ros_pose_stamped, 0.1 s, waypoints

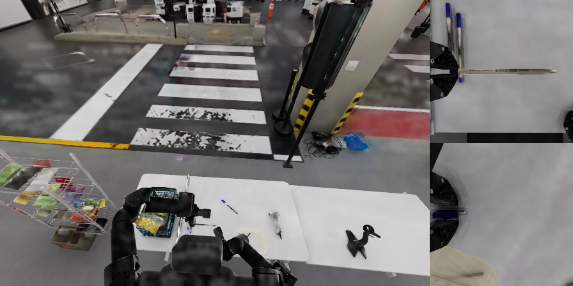R 289 -138 19, 30 -12 -95, 42 -87 25, 19. L 394 103 131, 0 -4 -100, -100 4 0, 6. Camera -56 -59 1377, 70 3 -72, 5 -100 1
right_pose: {position: {x: 0.2894, y: -0.1376, z: 0.0193}, orientation: {x: 0.958, y: 0.235, z: 0.132, w: 0.097}}
right_gripper: {position: 0.0190}
left_pose: {position: {x: 0.3938, y: 0.1027, z: 0.1309}, orientation: {x: 0.692, y: -0.721, z: 0.013, w: 0.013}}
left_gripper: {position: 0.0064}

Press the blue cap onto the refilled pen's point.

right_pose: {position: {x: 0.2894, y: -0.1376, z: 0.0193}, orientation: {x: 0.958, y: 0.237, z: 0.130, w: 0.101}}
right_gripper: {position: 0.0000}
left_pose: {position: {x: 0.3941, y: 0.1022, z: 0.1312}, orientation: {x: 0.693, y: -0.721, z: 0.012, w: 0.012}}
left_gripper: {position: 0.0000}
